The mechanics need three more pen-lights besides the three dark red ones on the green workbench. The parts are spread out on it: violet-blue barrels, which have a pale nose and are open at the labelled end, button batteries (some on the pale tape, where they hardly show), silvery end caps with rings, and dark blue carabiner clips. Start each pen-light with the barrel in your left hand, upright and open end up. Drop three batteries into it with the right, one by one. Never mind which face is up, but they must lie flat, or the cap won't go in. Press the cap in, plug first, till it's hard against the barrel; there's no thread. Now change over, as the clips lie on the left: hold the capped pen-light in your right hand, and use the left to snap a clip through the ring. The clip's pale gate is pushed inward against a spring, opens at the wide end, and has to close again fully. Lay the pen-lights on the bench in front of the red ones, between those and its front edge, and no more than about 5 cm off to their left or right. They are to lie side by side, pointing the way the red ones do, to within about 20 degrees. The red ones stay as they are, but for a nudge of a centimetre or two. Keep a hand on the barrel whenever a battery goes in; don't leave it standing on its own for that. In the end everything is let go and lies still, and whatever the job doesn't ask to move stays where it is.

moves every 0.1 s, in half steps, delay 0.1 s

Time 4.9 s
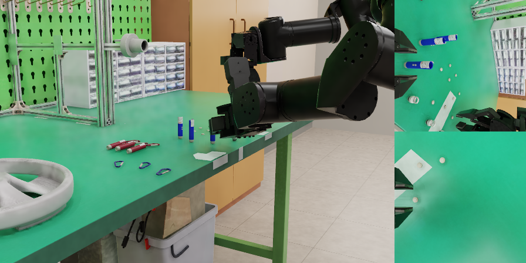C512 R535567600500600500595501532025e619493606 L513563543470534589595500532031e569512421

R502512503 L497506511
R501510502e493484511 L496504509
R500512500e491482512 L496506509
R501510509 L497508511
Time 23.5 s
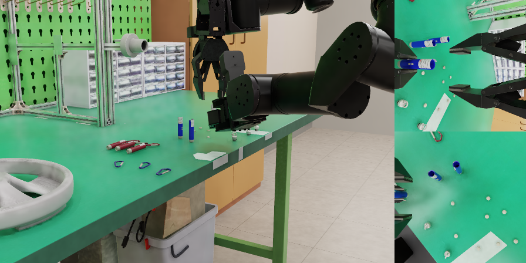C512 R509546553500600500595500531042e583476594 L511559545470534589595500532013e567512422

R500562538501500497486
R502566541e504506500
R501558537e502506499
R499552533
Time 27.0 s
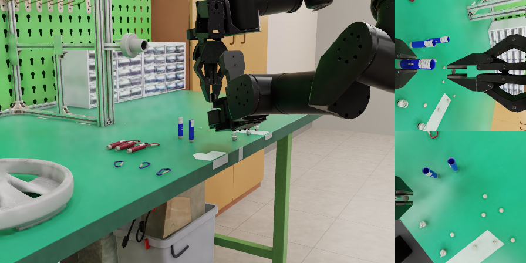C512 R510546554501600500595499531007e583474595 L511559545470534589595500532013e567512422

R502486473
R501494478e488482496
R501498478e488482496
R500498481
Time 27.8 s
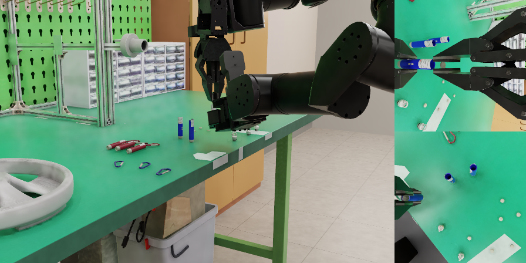C512 R510544545501600500595499531007e579472591 L511559545470534589595500532013e567512422

R502510492
R502512492
R501506497
hold
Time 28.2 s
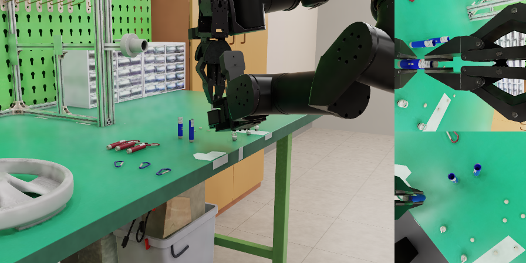C512 R511546543501600500595499532007e579473590 L511559545470534589595500532013e567512422

hold
hold
R500502500
R499502503
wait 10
R501502502
hold
hold
hold
hold
hold
R500500500500500500514
R500500500500500500509
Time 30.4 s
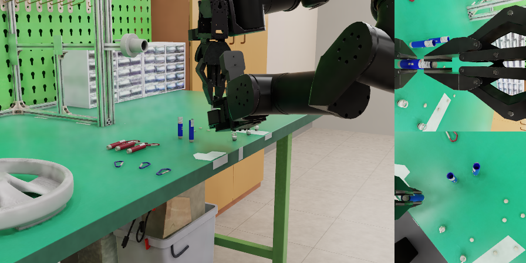C512 R511547544501600500595499531008e579473590 L511559545470534589595500532013e567512422

R500500500500500500506
hold
hold
hold
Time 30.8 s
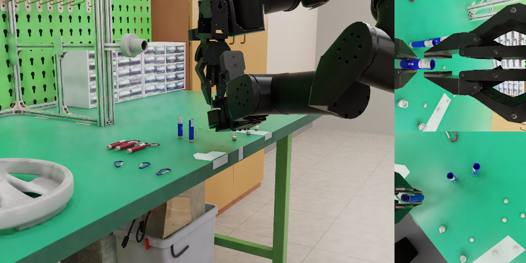C512 R511547544501600500595499531015e580473591 L511559545470534589595500532013e567512422

R511492526500500500509
R523486549500500500509
R528500565500502500506
R527516563
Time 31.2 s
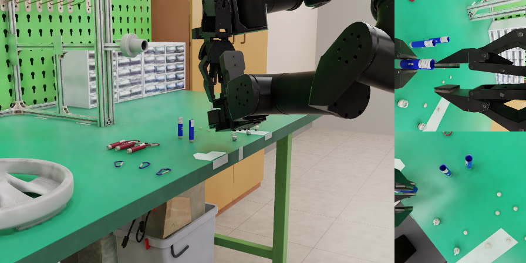C512 R514546550501600500595499532023e583473596 L511559545470534589595500532013e567512422

R530526564
R521518539
R517530532
R518546533
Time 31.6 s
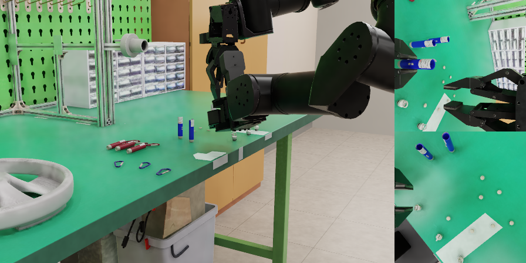C512 R518550560500600500595500531024e590473603 L511559545470534589595500532013e567512422

R527558547
R517538532
R516536530
R514540531
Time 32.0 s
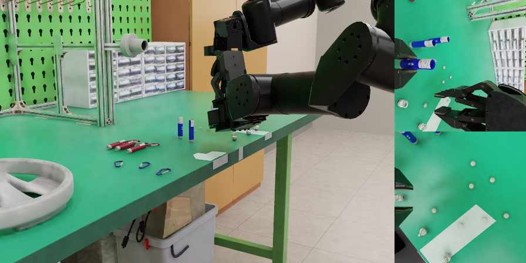C512 R522559567500600500595500532024e594476605 L511559545470534589595500532013e567512422

R519544535
R513528520
R508524514
R506524510
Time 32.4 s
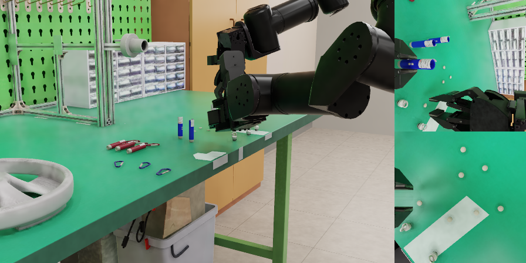C512 R524566572501600500595500531024e597478606 L511559545470534589595500532013e567512422

R506524510
R505520509
R504516507
R502510503
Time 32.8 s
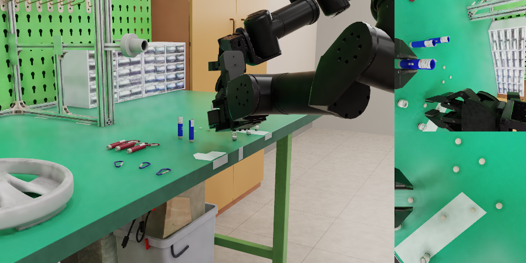C512 R525570574501600500595499531024e597479606 L511559545470534589595500532013e567512422

R501510502
R500512500
R501516497
R500512496e505514492
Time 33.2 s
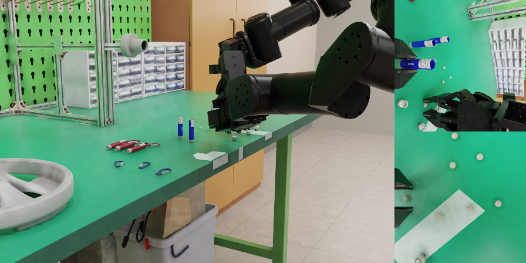C512 R526572575501600500595499531024e598480605 L511559545470534589595500532013e567512422

R500506496e504512495
R499502494
R500500496
hold
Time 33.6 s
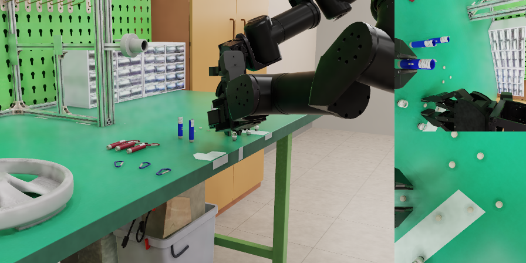C512 R525573575501600500595499531024e598481604 L511559545470534589595500532013e567512422

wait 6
R500500500500500500476
R500500500500500500476
R500500500500500500487
R500500500501500502493
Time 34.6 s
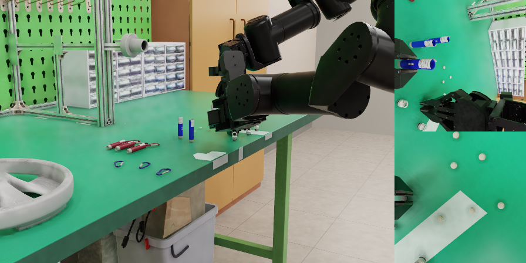C512 R525573574501600500595499531007e598481604 L511559545470534589595500532013e567512422

R500500500501500502493
R501500502500500500493
R497470499
R495438496
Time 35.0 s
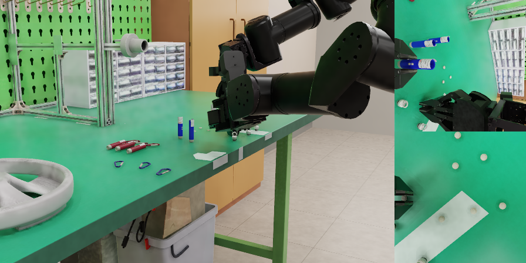C512 R526573573500600500595500531007e598481604 L511559545470534589595500532013e567512422

R474412469
R463406448
R455406427
R454408425
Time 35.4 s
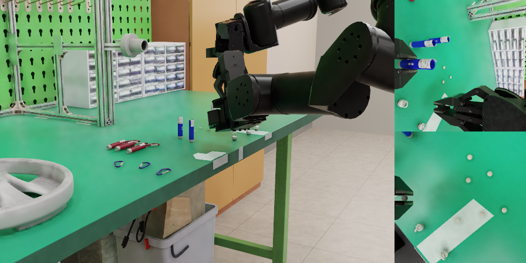C512 R523557567502600500595498530007e594477604 L511559545470534589595500532013e567512422

R457432430
R463458440
R475474452
R482482471e476480484
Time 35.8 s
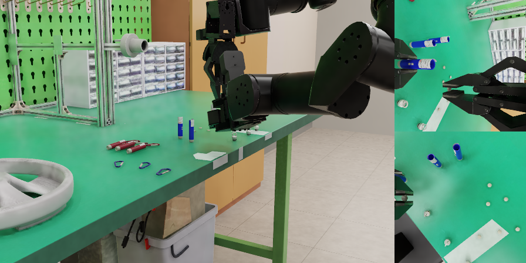C512 R516546554501600500595499531007e586474598 L511559545470534589595500532013e567512422

R484490474e479482485
R483496480
R485498476
R488500481
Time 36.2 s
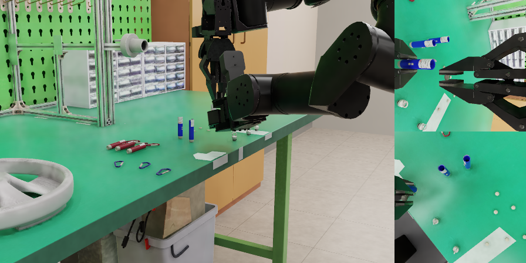C512 R513545549501600500595499531007e582472595 L511559545470534589595500532013e567512422

R491500485
R493500488
R494504490
R494508490
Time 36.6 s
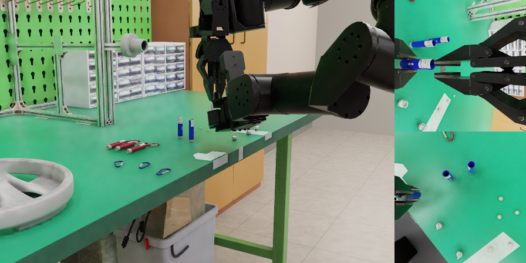C512 R511545546501600500595499531007e580472592 L511559545470534589595500532013e567512422

R495512489
R498506492
R500502496
hold
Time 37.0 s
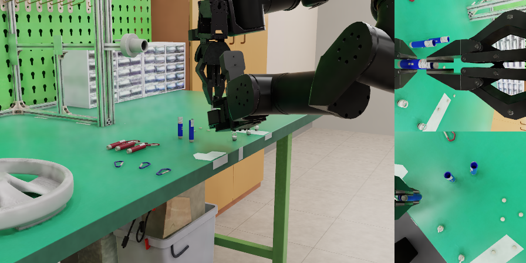C512 R511547545501600500595499531007e579473591 L511559545470534589595500532013e567512422

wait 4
R501500497
R501500494
R500500496
hold
hold
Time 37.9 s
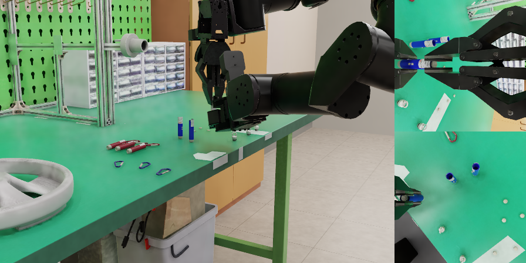C512 R511547544500600500595500531007e579473591 L511559545470534589595500532013e567512422

hold
R500498500500500500518
R500500500500500500518
R501500502500500500515
R500500500500500500505
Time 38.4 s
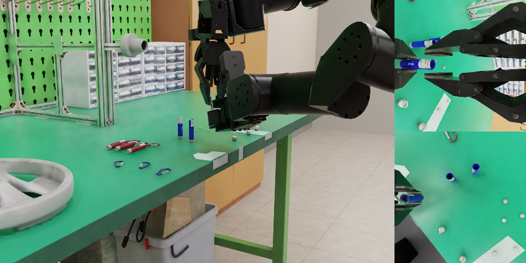C512 R511547544500600500595500531022e579473591 L511559545470534589595500532013e567512422

hold
hold
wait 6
R512492512500488500500
R522486524500474500500
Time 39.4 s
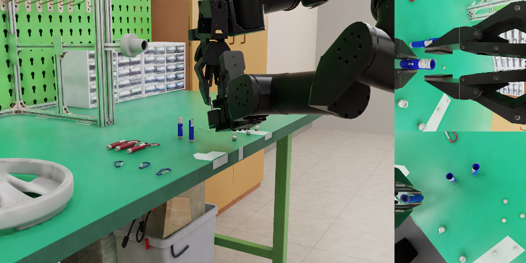C512 R511546544500600500594500533025e580472592 L511559545470534589595500532013e567512422

R528488542500468500500
R533494546500466500500
R533502546501464502500
R532504544501462502500
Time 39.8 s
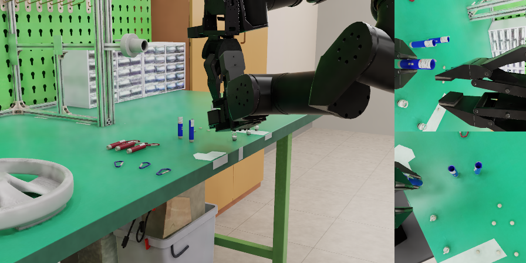C512 R517545550500600499583500555025e585469599 L511559545470534589595500532013e567512422

R530512540502464499500
R527520540502464499500
R526524538502464499500
R526526538502464499500
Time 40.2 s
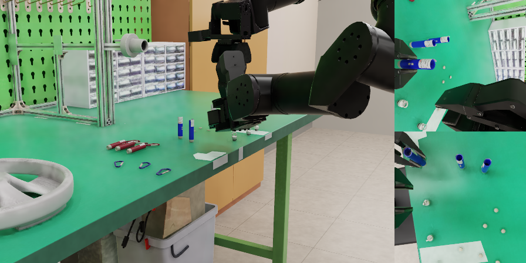C512 R523548556500600499564500577025e589467605 L511559545470534589595500532013e567512422

R525526536501464502500
R525526536500464500500
R526524538502464499500
R523524537503464501500
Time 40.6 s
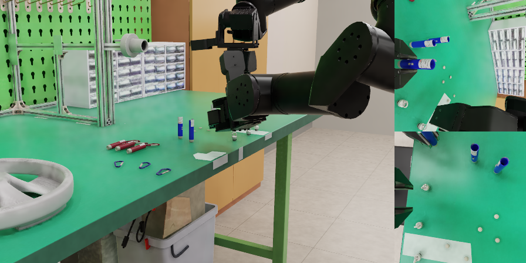C512 R529554562500600499539501592025e591465607 L511559545470534589595500532013e567512422

R525524534502464499500
R525524534502466499500
R515514524500480500500
R512512519500486500500
